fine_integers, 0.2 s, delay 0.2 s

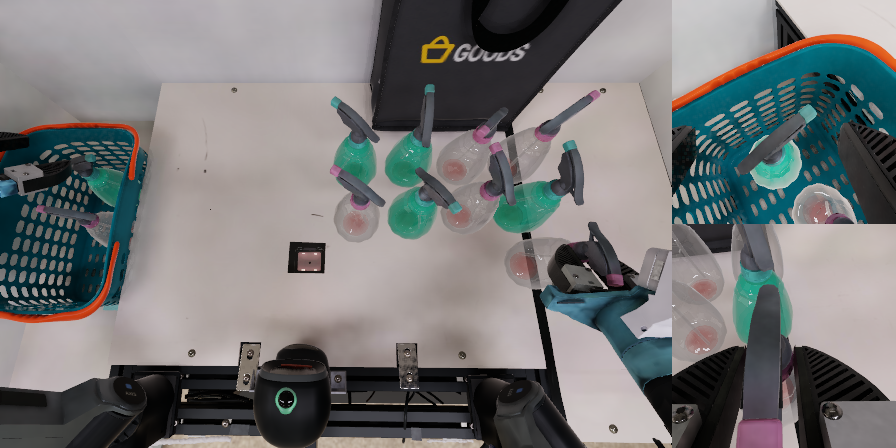R 216 -366 155, 76 -14 -64, -16 -99 2, 30. L 409 510 94, 61 -36 -71, -50 -86 1, 94. Camera 140 -26 583, 28 1 -96, 1 -100 -1
21582,-36604,15515,27587,-2125,12983,3034,40917,50975,9420,26364,-7049,10825,9355

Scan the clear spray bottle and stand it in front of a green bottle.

21791,-36812,15409,27677,-2416,13091,0,40931,50979,9426,26351,-7068,10824,9305
